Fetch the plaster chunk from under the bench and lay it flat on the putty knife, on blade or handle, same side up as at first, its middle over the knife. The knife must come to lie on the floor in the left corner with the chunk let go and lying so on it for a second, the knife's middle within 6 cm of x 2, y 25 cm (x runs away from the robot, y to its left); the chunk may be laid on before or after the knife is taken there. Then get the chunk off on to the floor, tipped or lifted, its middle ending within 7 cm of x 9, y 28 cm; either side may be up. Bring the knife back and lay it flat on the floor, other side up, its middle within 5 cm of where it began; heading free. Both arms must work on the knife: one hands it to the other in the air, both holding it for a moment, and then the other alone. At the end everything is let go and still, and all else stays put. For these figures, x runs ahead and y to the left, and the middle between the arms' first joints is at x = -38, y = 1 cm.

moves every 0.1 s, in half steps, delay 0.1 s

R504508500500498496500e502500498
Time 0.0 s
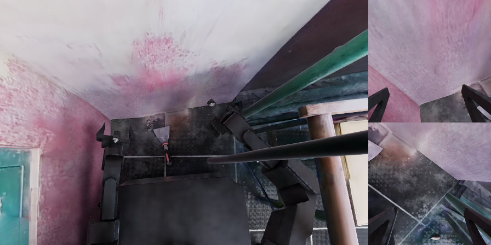C581 R548711290492595531571484568099e613669225 L440711281495537593595529493100e425705161

R520534498503494488500e506498495
R539566495506488478500e511496491
R566602483503480466500e515494485
R597632468498474454500e522492478
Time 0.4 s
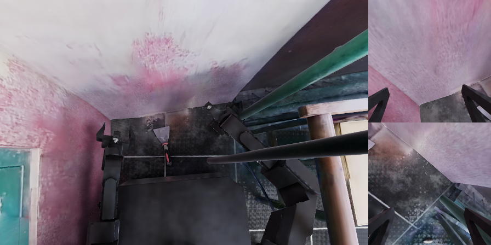C581 R550717291498593537563473573099e613669225 L440711281495537593595529493100e425705161

R619656444492468447500e524492474
R631662423486458447500e526492474
R649660400477452444500e526490472
R666652381471452443500e526490474
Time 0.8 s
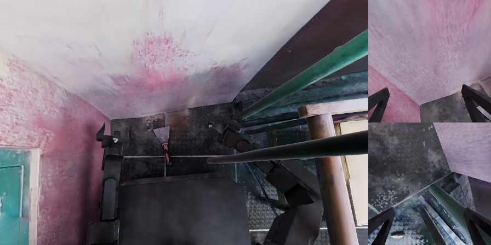C581 R571748280521590539519458589099e617667221 L440711281495537593595529493100e425705161

R672636368464452447500e524490476
R676614358458454450500e522490476
R672586362459462457500e520490476
R657558379463470463500e518490479
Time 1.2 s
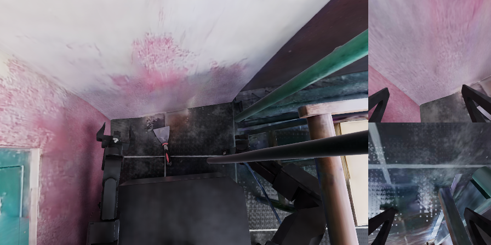C581 R600771257538588528474481595099e620666218 L440711281495537593595529493100e425705161

R627536400468478469500e515492483
R584518437482488480500e511494489
R541506467493496493500e507496493
R523500484
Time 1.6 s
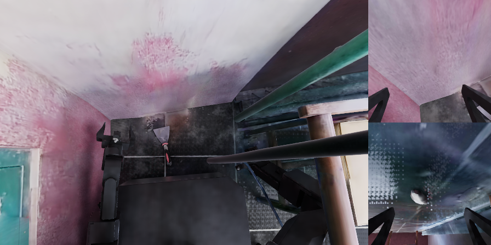C581 R615776244546586521462498592099e622665216 L440711281495537593595529493100e425705161

R521498488
R519500488
R519500488
R519500488
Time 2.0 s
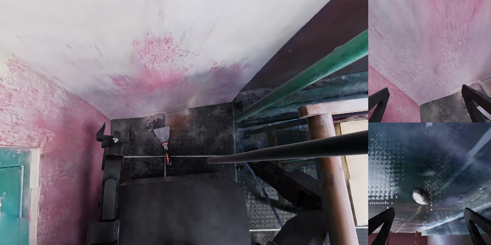C581 R615776244546586521462498592099e622665216 L440711281495537593595529493100e425705161

R515500487
R511500491
R504500496
hold
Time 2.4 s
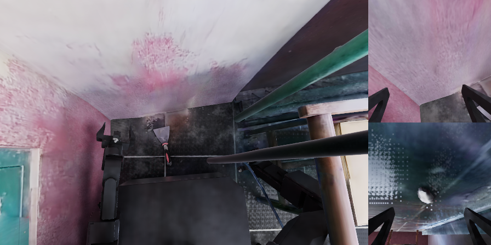C581 R617776243547586520462499593099e623665215 L440711281495537593595529493100e425705161

hold
R502506498500500498460
R504512496500500498460
R500514494498500500466
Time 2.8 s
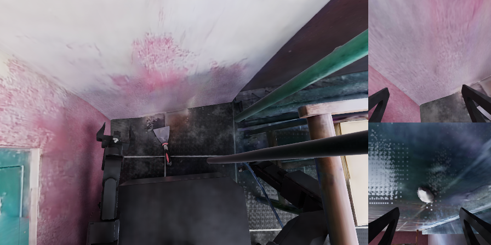C581 R619776243548585520462499593065e623665215 L440711281495537593595529493100e425705161

R493516493498500502486
R488518497
R486520497
R480522494
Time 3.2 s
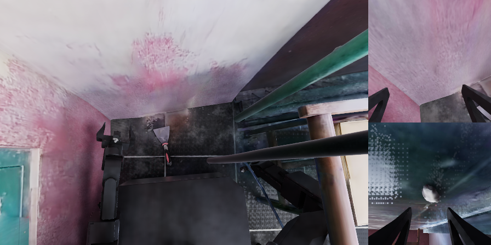C581 R622778242549585519463500593050e622665215 L440711281495537593595529493100e425705161

R476524496
R476520498
R478520498
R480520500
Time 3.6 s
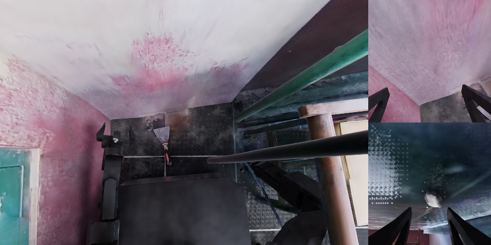C581 R622780241549585519463500593050e621667215 L440711281495537593595529493100e425705161

R480522500
R478522500
R478522502
R478522502
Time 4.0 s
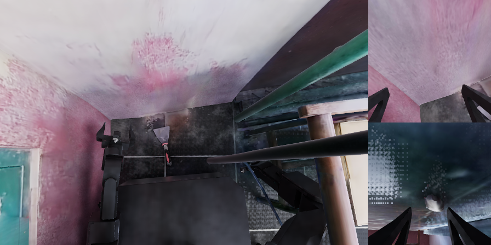C581 R623782241549585519463500593050e620668215 L440711281495537593595529493100e425705161

R478522502
R478522500
R478522500
R480522500
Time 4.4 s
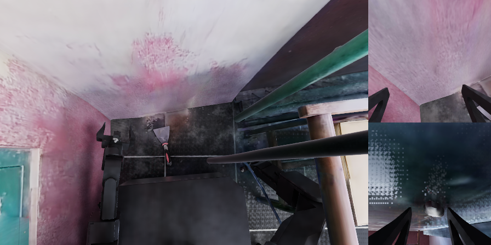C581 R624784242549585519463500593050e619670216 L440711281495537593595529493100e425705161

R480520500
R500500500500500500500
hold
R498500500
R494498500
R494496500
R494498500
R494498500
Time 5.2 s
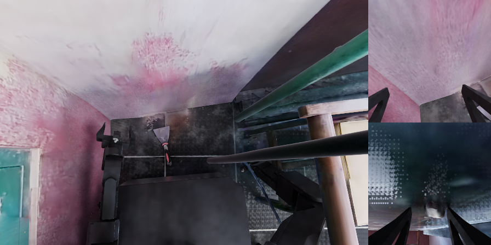C581 R624784242550585519463500593051e619670216 L440711281495537593595529493100e425705161

R490500499
R490500499
R490500499500500502460 L529508494493502507460
R492500499500500502460 L557514491489506515460
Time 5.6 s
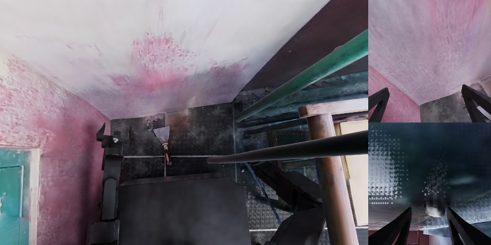C581 R624784242549585520463500593037e619670216 L439712281493539592594533494085e426706161

R496500500500500502474 L565506495493508507471
R498500500500500500486e500500500 L540494499500506498492e503502508
R500500500500500500486 L532496497498504506500
R498500502500500500486e500500500 L528494498498504506500e491498511
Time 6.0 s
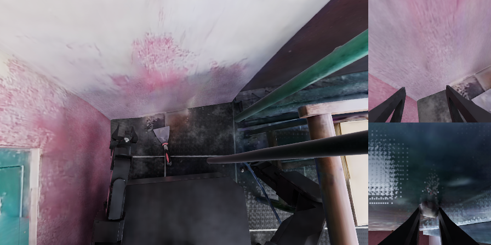C581 R623784242549585520463500593025e619670216 L448715279493544590592537488055e428706162

L544494500498506506500
Re500500500 L528490502499504508500e489498517
L530492500500504504500
L530494498497506508500
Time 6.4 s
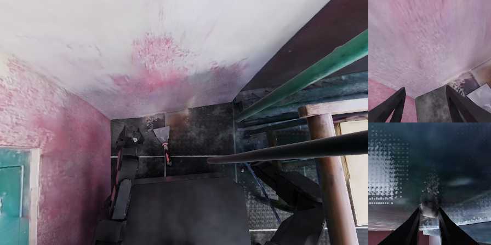C581 R623784242549585520463500593025e619670216 L454716278494547588591540485055e428706164

Re500500500 L520492500500504506500e491498513
L526490502502504504500
L530494500499504508500
Re500500500 L522494502e493498515
